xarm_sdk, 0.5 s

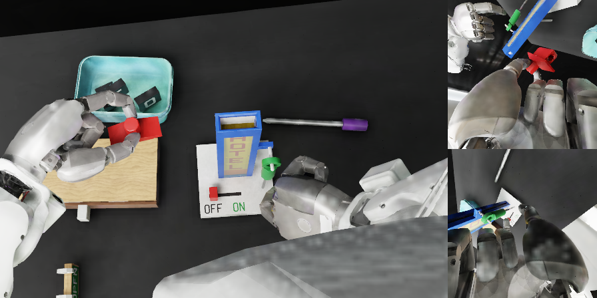R 338 -81 160, 58 -15 -80, -33 -94 -6, 37, tips -48 -73 198, -46 -119 199, -24 -79 96, -4 -83 91, 16 -88 80. L 448 135 232, 9 -82 -56, 99 10 1, 17, tips -41 81 194, -42 107 195, -25 76 99, -5 79 94, 14 82 84. Camera 191 54 871, 31 -5 -95, -17 -99 0
right.set_servo_cartesian([338.5, -80.8, 160.0, -175.9, -36.8, -21.5])
right.set_gripper_position(329)
right.move_thumb(-48.5, -73.1, 198.2)
right.move_index(-45.9, -119.3, 199.0)
right.move_middle(-23.9, -78.6, 96.0)
right.move_ring(-4.3, -82.7, 90.7)
right.move_little(16.4, -88.1, 79.7)
left.set_servo_cartesian([447.9, 135.4, 232.0, 178.9, 55.9, 94.9])
left.set_gripper_position(150)
left.move_thumb(-41.5, 81.4, 194.0)
left.move_index(-42.1, 107.3, 194.7)
left.move_middle(-24.8, 76.2, 99.3)
left.move_ring(-4.7, 78.6, 94.0)
left.move_little(14.1, 82.2, 84.5)

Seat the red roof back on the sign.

right.set_servo_cartesian([340.5, -103.3, 146.9, -170.1, -29.2, -33.1])
right.set_gripper_position(361)
right.move_little(16.3, -88.2, 79.6)
left.set_servo_cartesian([444.8, 120.5, 254.5, 178.9, 55.9, 93.9])
left.set_gripper_position(103)
left.move_thumb(-41.8, 80.7, 194.4)
